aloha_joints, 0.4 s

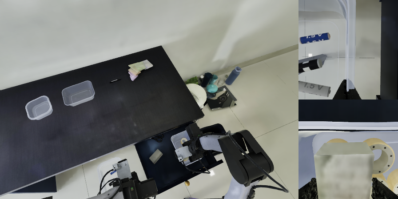R joints 17 116 44 -18 -6 -93, 255 -216 -103, -2 9 -100, 94 34 1, 54. L joints -73 91 47 -51 -24 -95, 129 112 27, 37 17 -91, 35 -93 -4, 2. Camera 77 14 832, 49 -2 -87, -3 -100 1
[-1.282, 1.581, 0.825, -0.886, -0.414, -1.666, 0.02, 0.298, 2.023, 0.774, -0.312, -0.108, -1.629, 0.57]

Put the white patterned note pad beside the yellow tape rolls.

[-1.282, 1.581, 0.825, -0.886, -0.414, -1.666, 0.00, 0.300, 1.970, 0.782, -0.375, -0.106, -1.629, 0.59]
